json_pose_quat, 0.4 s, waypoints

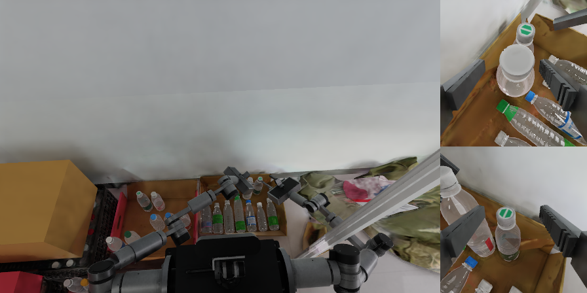R 520 -279 223, 74 46 -49, 53 -85 0, 55. L 520 -175 227, 35 -51 -79, -82 -57 0, 54. Camera -85 27 1486, 56 -4 -83, -7 -100 0
{"right": {"position": [0.520, -0.279, 0.223], "rotation": [0.139, -0.829, -0.236, -0.488], "gripper": 0.055}, "left": {"position": [0.520, -0.175, 0.227], "rotation": [0.150, 0.837, -0.440, 0.290], "gripper": 0.054}}

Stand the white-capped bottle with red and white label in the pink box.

{"left": {"position": [0.520, -0.177, 0.228], "rotation": [0.151, 0.836, -0.440, 0.292], "gripper": 0.000}}
